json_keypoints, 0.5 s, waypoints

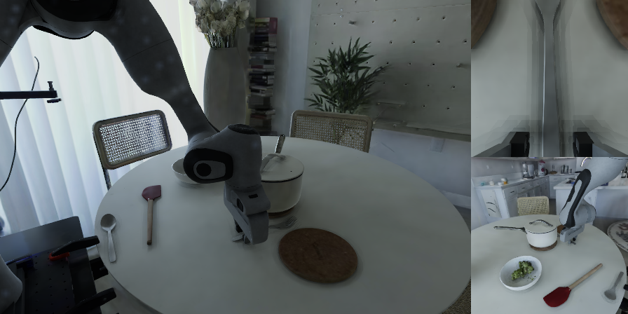R 544 -101 16, 0 0 -100, -21 -98 0, 34. Camera 189 -600 484, 51 77 -38, 83 -56 -1
{"arm": {"points": [543.8, -101.3, 135.7, 549.3, -74.8, 15.7, 538.0, -127.8, 15.7]}}

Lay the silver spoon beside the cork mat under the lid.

{"arm": {"points": [528.5, -88.7, 164.1, 532.5, -62.7, 43.9, 523.8, -116.3, 44.3]}}
